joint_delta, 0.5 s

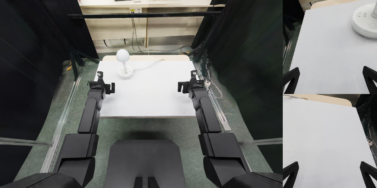R joints -6 9 0 -85 -1 1 34, 607 -276 67, 84 -8 -54, 0 -99 15, 99. L joints 5 -8 1 85 0 -1 -34, 603 270 62, 83 8 -55, 0 -99 -14, 99. Torso joints 100. Base. Camera 216 26 585, 51 0 -86, 0 -100 0

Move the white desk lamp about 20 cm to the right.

L500500500500500500500499 B525494500
